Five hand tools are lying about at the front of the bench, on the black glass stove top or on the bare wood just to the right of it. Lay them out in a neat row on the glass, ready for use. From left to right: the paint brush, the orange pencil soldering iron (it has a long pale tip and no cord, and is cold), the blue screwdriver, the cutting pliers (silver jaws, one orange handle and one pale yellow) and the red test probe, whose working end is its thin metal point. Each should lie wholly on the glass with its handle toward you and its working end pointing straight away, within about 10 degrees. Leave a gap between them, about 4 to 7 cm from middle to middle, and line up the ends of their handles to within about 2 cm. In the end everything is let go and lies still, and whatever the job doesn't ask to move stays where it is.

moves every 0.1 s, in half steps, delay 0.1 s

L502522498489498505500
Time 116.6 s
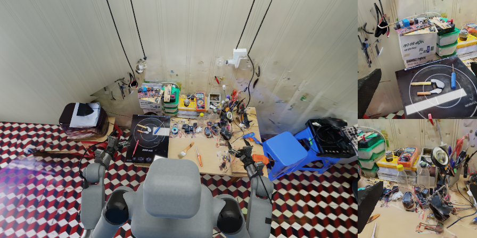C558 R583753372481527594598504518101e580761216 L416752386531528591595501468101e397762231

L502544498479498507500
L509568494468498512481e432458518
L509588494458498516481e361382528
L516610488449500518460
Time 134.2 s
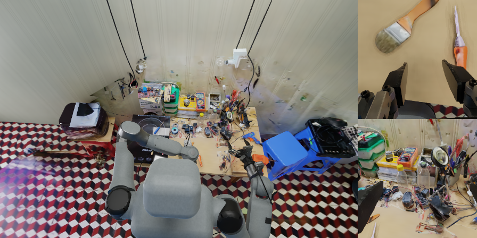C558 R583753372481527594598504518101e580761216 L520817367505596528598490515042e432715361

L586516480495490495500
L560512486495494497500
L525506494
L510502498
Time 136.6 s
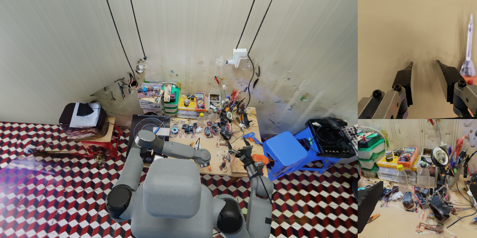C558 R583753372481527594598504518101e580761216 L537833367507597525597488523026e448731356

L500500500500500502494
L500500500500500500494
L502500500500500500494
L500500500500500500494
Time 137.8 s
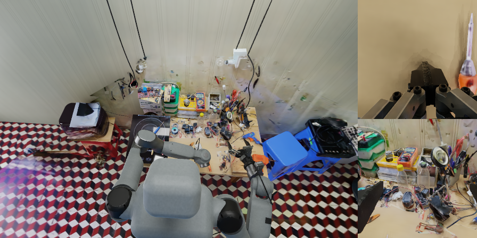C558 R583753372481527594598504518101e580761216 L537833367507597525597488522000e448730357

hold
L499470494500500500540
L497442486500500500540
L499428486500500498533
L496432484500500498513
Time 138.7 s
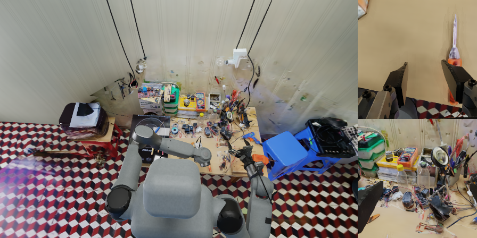C558 R583753372481527594598504518101e580761216 L536820364507597524597488522041e446723359

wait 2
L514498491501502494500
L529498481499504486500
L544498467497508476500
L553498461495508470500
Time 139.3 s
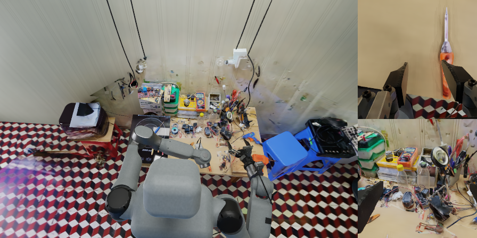C558 R583753372481527594598504518101e580761216 L541819361514596524596481520041e445724359

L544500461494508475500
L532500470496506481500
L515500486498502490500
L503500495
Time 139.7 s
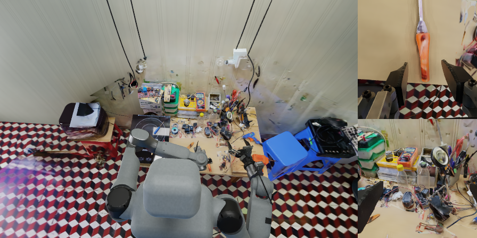C558 R583753372481527594598504518101e580761216 L549819355531593520593466516041e440729357

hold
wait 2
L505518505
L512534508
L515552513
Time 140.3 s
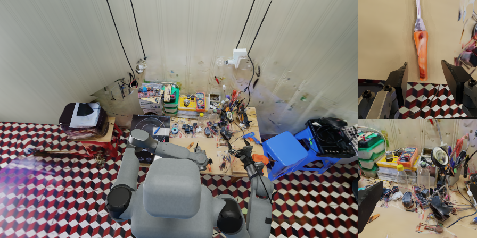C558 R583753372481527594598504518101e580761216 L550822356531593520592465516041e441730357

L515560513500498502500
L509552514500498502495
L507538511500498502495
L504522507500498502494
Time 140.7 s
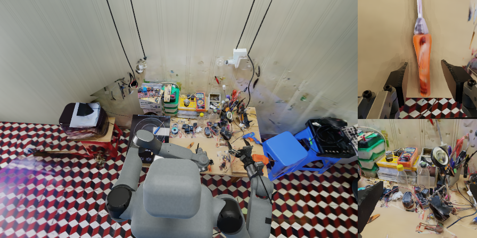C558 R583753372481527594598504518101e580761216 L553830357531593520592465517039e445731357

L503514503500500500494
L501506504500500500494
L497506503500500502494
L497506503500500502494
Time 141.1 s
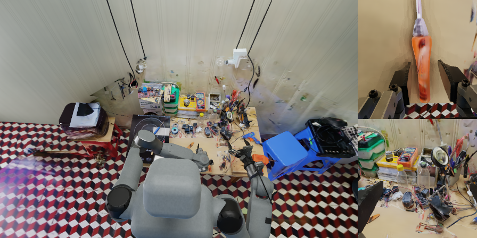C558 R583753372481527594598504518101e580761216 L554832358531593520592465517031e447731357

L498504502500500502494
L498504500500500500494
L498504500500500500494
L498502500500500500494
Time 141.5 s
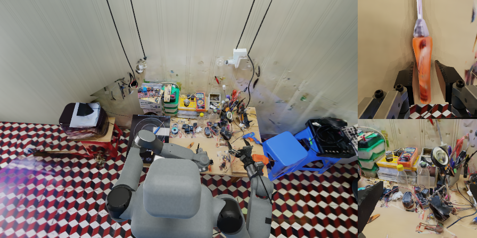C558 R583753372481527594598504518101e580761216 L554832358531593520592465517024e447731357

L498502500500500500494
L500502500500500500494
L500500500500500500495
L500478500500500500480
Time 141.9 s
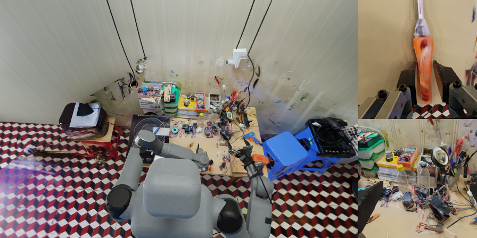C558 R583753372481527594598504518101e580761216 L554832358531593520592465517020e447730357

L500454500500500500480
L498432502500500500481
L497422505e477486505
L464434512502502502490e448490504
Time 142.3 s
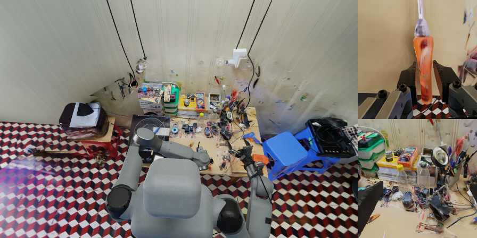C558 R583753372481527594598504518101e580761216 L552823358529594520593467517020e443726358

L435448513
L398462521501504506490
L383464527504506507490
L375470529504506509490
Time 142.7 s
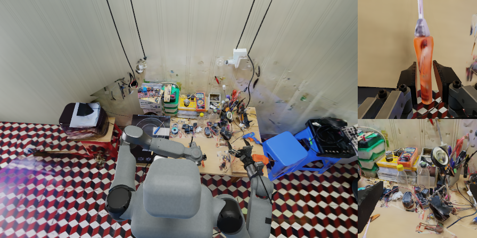C558 R583753372481527594598504518101e580761216 L537816362527594520594470515020e430722359

L370478524503508512490
L370480526505508511490
L369482530505508511490
L371484528505508511490
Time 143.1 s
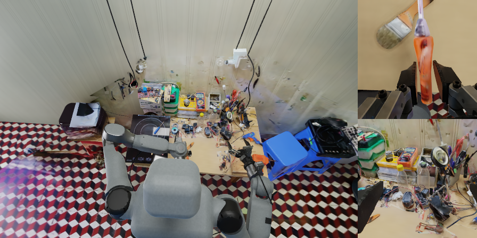C558 R583753372481527594598504518101e580761216 L510812367520596521597477510020e409713355

L371484530505506511490
L369484528505506511490
L369484530507508511490
L369484530507508511490
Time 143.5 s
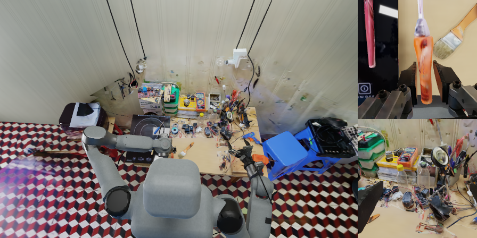C558 R583753372481527594598504518101e580761216 L480810374513597523599486503020e387703344

L371484528505506511490
L371484530504506509490
L370486532506506509490
L370488532507506511490
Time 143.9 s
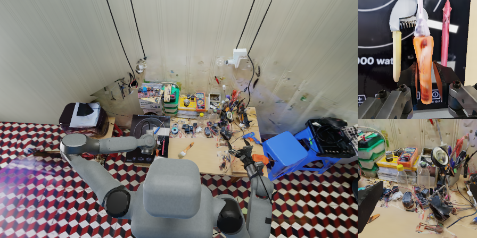C558 R583753372481527594598504518101e580761216 L457808379507597525600493498020e373698331

L371490530504506509490
L390496529503502505490
L404502528503498503490
L449520520
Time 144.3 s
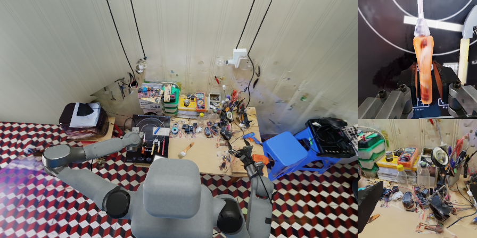C558 R583753372481527594598504518101e580761216 L433807384503596526600498494020e363696317

L477536516e507496511
L495538507e512496524
L495530507
L500516510
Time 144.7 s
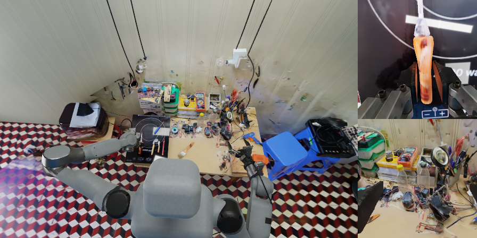C558 R583753372481527594598504518101e580761216 L428814386503596527600499495020e363696316

L501510506
L501502504
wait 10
L500500502502500502514
L500500502502500502511
